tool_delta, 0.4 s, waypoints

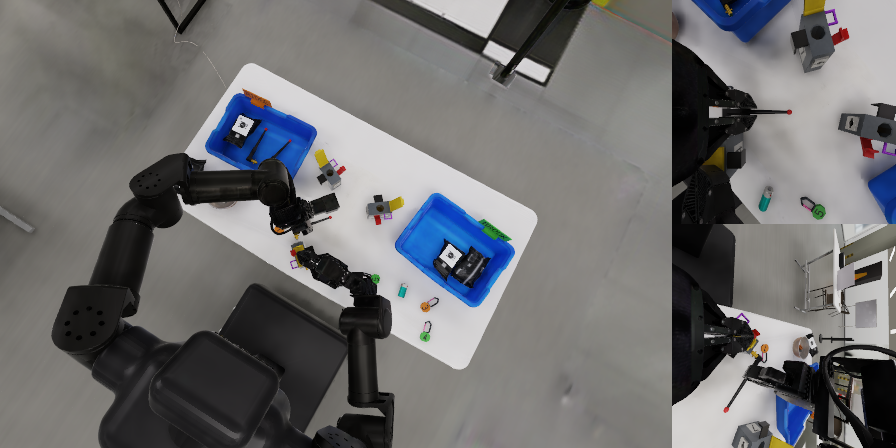R -111 1060 89, -73 54 41, 49 0 87, 0. L -99 1102 193, 10 99 4, 33 0 -94, 13. Camera 1152, 0 98 17, 100 0 0

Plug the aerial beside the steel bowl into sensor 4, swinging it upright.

R494498500500499501500 L495508498497501499487
